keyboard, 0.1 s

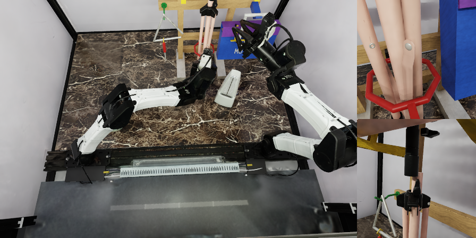R 198 480 530, -69 -27 67, 71 -6 70, 37. L 115 695 559, 24 18 95, 97 3 -25, 51. Camera 878, -1 92 38, 100 1 0

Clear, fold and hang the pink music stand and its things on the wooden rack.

R> d3 s3 L> x41
